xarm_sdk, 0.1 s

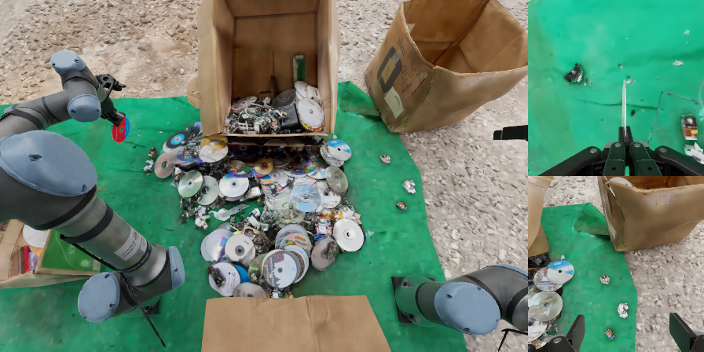R 376 -536 436, 49 1 -87, 0 -100 -1, 88. L 617 660 136, 5 17 -98, -22 -96 -17, 3. Camera 63 31 895, 40 2 -92, 2 -100 -2
right.set_servo_cartesian([376.1, -536.4, 436.1, -179.3, -29.5, -0.2])
right.set_gripper_position(850)
left.set_servo_cartesian([617.4, 660.2, 136.4, -169.9, -0.9, -12.9])
left.set_gripper_position(26)

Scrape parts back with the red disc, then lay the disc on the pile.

left.set_servo_cartesian([683.7, 754.0, 131.4, -170.0, -2.5, -19.4])
left.set_gripper_position(0)
